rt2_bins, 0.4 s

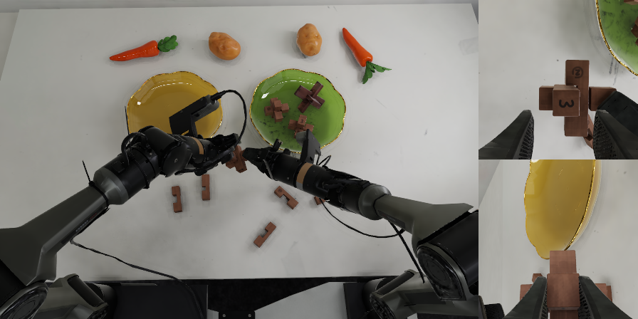R 294 -32 128, 51 75 -42, -2 -48 -88, 18. L 279 34 162, 30 -38 -87, 26 -85 46, 34. Camera 0 0 850, 37 -1 -93, -2 -100 0

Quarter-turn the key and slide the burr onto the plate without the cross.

0 128 128 128 128 128 128 248 128 128 128 129 128 128 172
